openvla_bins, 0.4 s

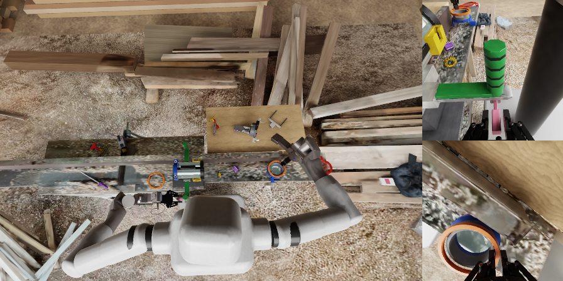R 403 129 1297, -7 38 92, 79 -55 29, 8. L -165 310 1223, 92 9 38, 3 95 -32, 21. Camera 1349, -1 -32 -95

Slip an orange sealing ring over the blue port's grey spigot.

128 129 131 128 124 129 0 128 128 128 128 128 128 75
